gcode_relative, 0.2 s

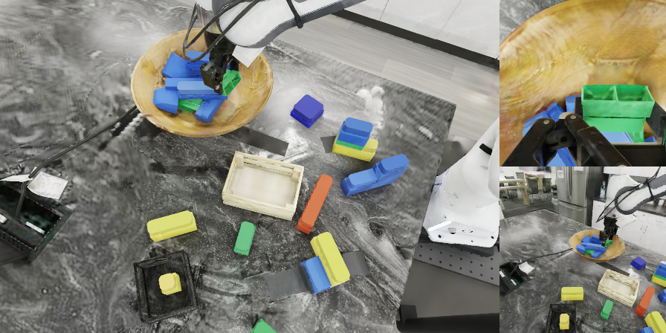R 594 -51 116, 0 1 -100, 25 97 0, 63. Camera 385 428 697, 13 -43 -89, -95 -31 1

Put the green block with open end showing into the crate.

G91 G1 X-0.2 Y0.4 Z-0.1 A0.0 B0.0 C0.0 S22.5
